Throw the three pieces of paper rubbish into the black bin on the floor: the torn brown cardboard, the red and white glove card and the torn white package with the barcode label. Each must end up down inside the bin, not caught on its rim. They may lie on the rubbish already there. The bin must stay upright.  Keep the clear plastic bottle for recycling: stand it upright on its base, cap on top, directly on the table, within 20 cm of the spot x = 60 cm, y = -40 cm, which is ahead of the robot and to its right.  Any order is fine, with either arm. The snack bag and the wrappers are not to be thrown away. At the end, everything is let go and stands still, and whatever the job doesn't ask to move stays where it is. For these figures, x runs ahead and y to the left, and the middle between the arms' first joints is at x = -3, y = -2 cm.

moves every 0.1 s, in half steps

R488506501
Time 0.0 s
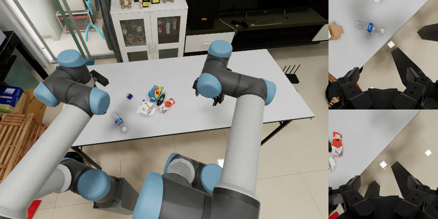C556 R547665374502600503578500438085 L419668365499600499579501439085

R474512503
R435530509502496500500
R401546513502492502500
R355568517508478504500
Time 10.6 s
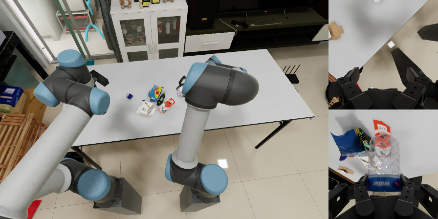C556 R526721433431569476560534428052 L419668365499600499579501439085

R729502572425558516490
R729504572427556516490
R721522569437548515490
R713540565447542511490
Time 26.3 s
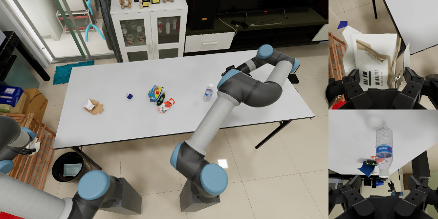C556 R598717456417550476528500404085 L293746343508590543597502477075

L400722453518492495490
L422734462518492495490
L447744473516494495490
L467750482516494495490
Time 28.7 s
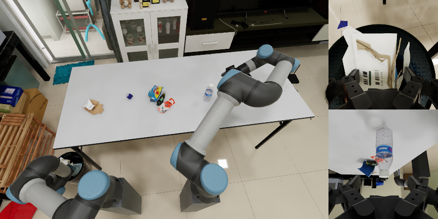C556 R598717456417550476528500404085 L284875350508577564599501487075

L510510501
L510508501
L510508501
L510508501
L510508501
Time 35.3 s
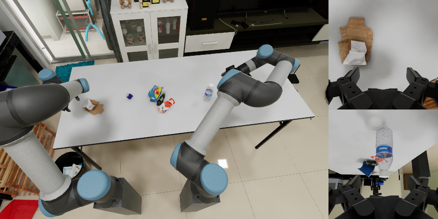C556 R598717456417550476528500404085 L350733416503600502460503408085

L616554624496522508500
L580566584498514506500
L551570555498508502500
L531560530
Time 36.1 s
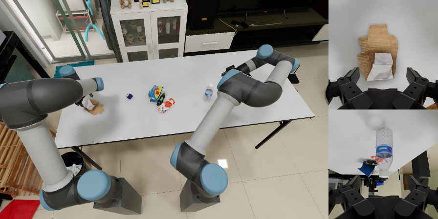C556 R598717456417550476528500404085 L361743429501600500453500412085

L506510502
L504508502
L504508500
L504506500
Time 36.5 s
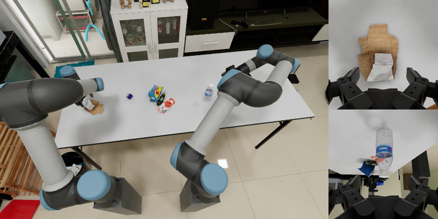C556 R598717456417550476528500404085 L362743429501600500453500412085

L504504500
L504504500
L504504500
L504504500
L502504500
hold
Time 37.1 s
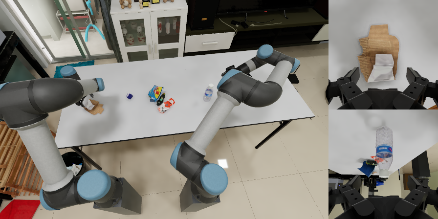C556 R598717456417550476528500404085 L362743429501600500453500412085

hold
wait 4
L494514502
L490528503
L486556505
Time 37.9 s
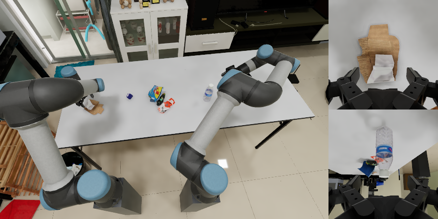C556 R598717456417550476528500404085 L362745429501600500453500412085

L484578505
L486582505
L490580503
L492564504
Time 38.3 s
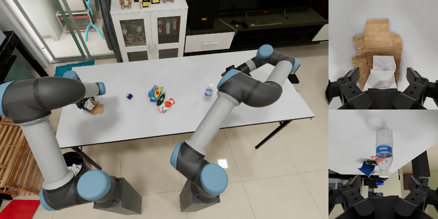C556 R598717456417550476528500404085 L360755430501600500453500412085

L494548502
L496530500
L496518500
L496508500500498500460
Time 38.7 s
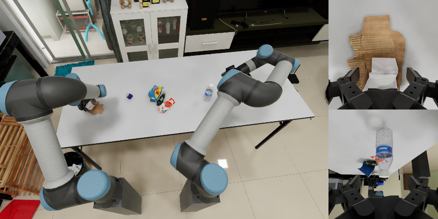C556 R598717456417550476528500404085 L360759430501600500453500412085

L498504500500498500460
L498500500500498500460
hold
L498494500500500500460
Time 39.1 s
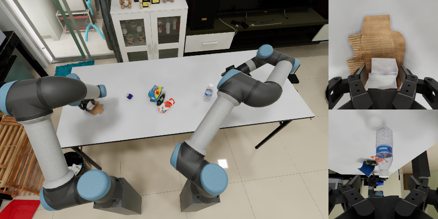C556 R598717456417550476528500404085 L360759430501600500453500412056

L498490500500500500460
L498490500500500500460
L498490500500500502460
L498492502500500502460
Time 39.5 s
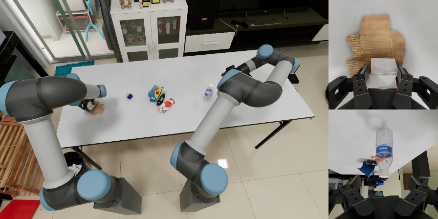C556 R598717456417550476528500404085 L360759430501600499453500412050

L498492502
L498492502
L498492502
L498492502
L498492502
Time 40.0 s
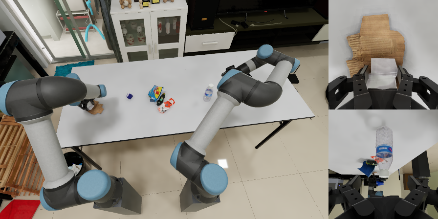C556 R598717456417550476528500404085 L360759429500600499453499412050

L500494502
L500496502
hold
hold
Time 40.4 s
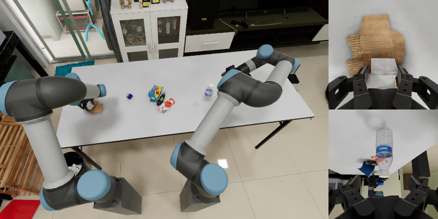C556 R598717456417550476528500404085 L360758430500600499453499412050

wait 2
L500488500
L500474500
L498434498502498498490
L494396494502496498490
L477354473502490496490
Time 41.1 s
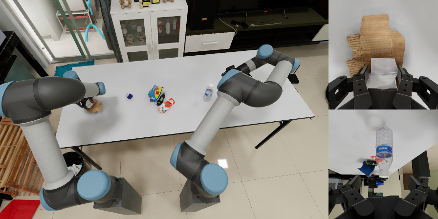C556 R598717456417550476528500404085 L360752429500600500454500411050

L460324454502486494490
L430328418505478490490
L404340387507472488490
L379380358509464484490
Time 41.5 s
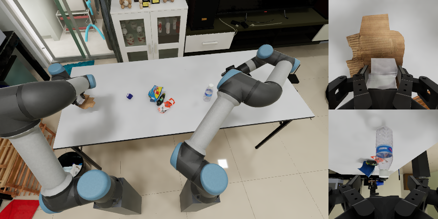C556 R598717456417550476528500404085 L353731422503600502461503408050

L364416335509456482490
L355450320509450480490
L349474312511446479490
L345492310511444479490
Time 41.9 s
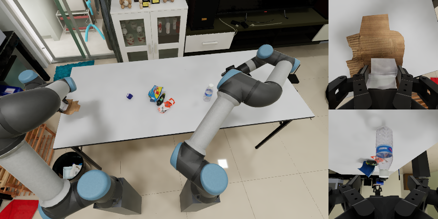C556 R598717456417550476528500404085 L338723404509599506477508403050

L346504308511442477490
L346518308511440477490
L345530310511440477490
L349550312511440477490
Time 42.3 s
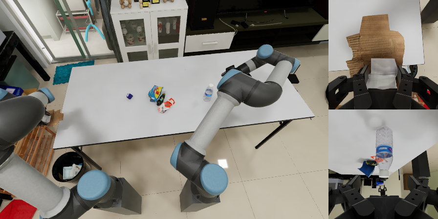C556 R598717456417550476528500404085 L317724379517597515505514401050

L351568314511440477490
L357594323513440477490
L362614331513440477490
L374642345513440477490
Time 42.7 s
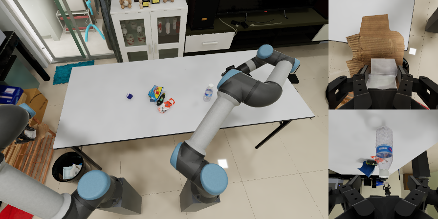C556 R598717456417550476528500404085 L299734359521595525531518406050

L385664358513440475490
L402690379511440475490
L417708396511440475490
L436724417511440477490
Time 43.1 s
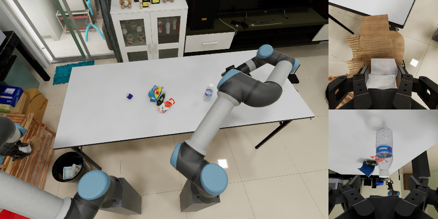C556 R598717456417550476528500404085 L288751345523591534552518416050

L451736435513440477490
L468744454513440477490
L480748469513440477490
L491750482513442475490
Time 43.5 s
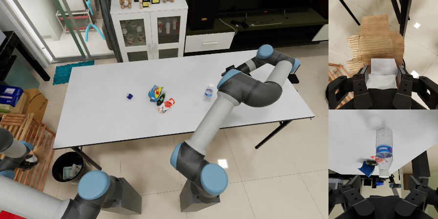C556 R598717456417550476528500404085 L281782338521587545574516435050

L498752492511442475490
L504752500511442475490
L508752506511440475490
L511752513511442477490
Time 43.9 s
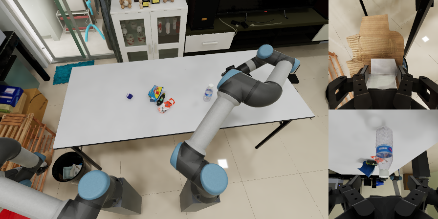C556 R598717456417550476528500404085 L280812339518582554589510456050

L513752517511444479490
L517752523511450481490
L519752529509456482490
L522744535509466484490
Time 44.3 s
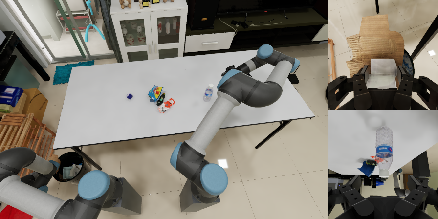C556 R598717456417550476528500404085 L281838341512579560597505474050

L524736539507472488490
L524704537505480490490
L524674535502486494490
L521632527502492496490
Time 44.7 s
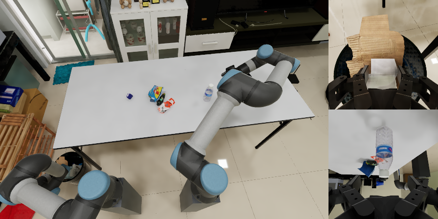C556 R598717456417550476528500404085 L282866347509577563599501486050

L519600521
L515572513
L514554509
L512536505
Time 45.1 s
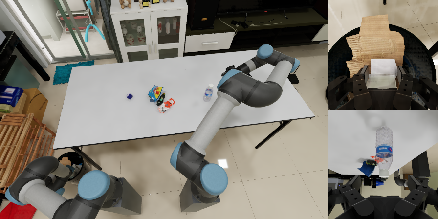C556 R598717456417550476528500404085 L283875349508576564599501487050

L512526503
L510518501
L510512499
L510510497
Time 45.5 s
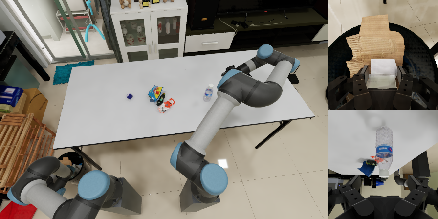C556 R598717456417550476528500404085 L284877350508576564599501487050

L510508497
L510508497
L510508497
L508508496
L508506496
L504504498
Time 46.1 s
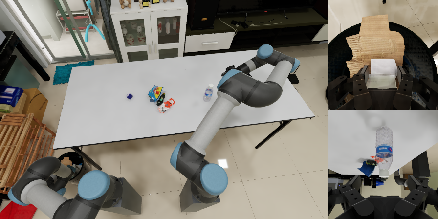C556 R598717456417550476528500404085 L284877349508576564599500487050

hold
hold
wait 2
L500500500500500500535
L500500500500500500535
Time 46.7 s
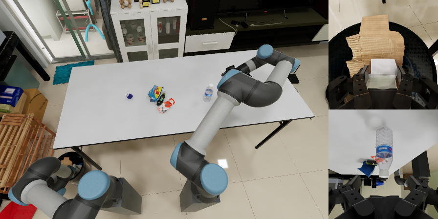C556 R598717456417550476528500404085 L285878349508576564599500487050

L500500500500500500535
L500498500500500500535
L500498500500500500535
L500498500500500500520
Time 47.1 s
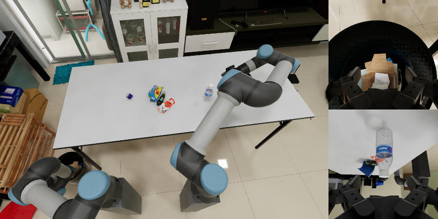C556 R598717456417550476528500404085 L285878349508576564599500487082

L500498500500500500505
hold
hold
hold
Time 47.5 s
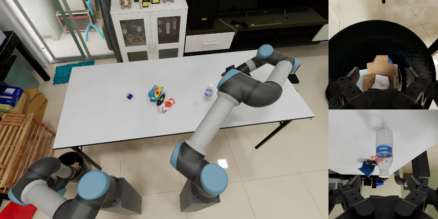C556 R598717456417550476528500404085 L285878349509576564599500487085

L496498502
L496498502
L496498502
L496498502
L496498502
L496498502
L496498502
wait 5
L498486496500500500492
L498474492500500500492
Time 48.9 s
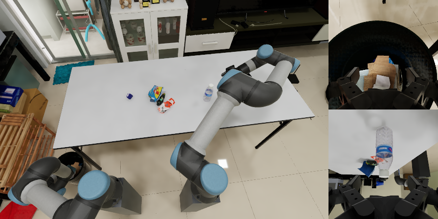C556 R598717456417550476528500404085 L285877349508576564599500487085

L495436480500500500492
L492402468
L488356455
L485320447
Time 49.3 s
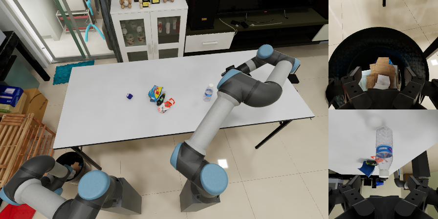C556 R598717456417550476528500404085 L283867347509576564599500487077

L487292447498502500500
L487274449496502502500
L490264455494504504500
L494260460494504504500
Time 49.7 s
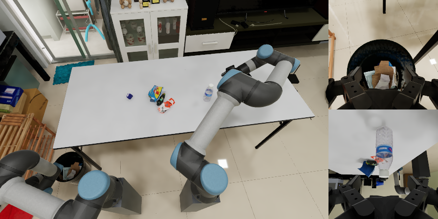C556 R598717456417550476528500404085 L281840341509577563599500486077

L496258466492506506500
L499258472492508506500
L501258478490510507500
L503258482488512507500
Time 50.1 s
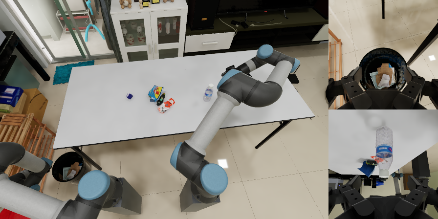C556 R598717456417550476528500404085 L280815339509579561599502483077

L509258488486512509500
L514258495486512509500
L528260503486514509500
L540262510486514509500
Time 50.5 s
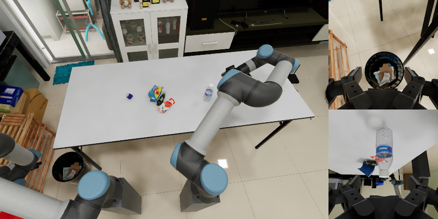C556 R598717456417550476528500404085 L281782338508583555597505477077

L561270523486514509500
L578276532484514509500
L606294547483514511500
L627310559483514511500
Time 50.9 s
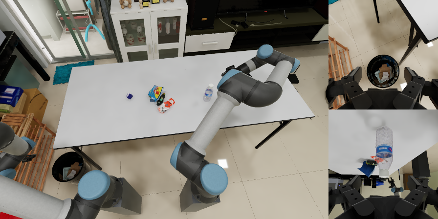C556 R598717456417550476528500404085 L287757341508586550596507472077

L655340572485514511500
L674366583486514509500
L692402592486514509500
L703432598486514509500
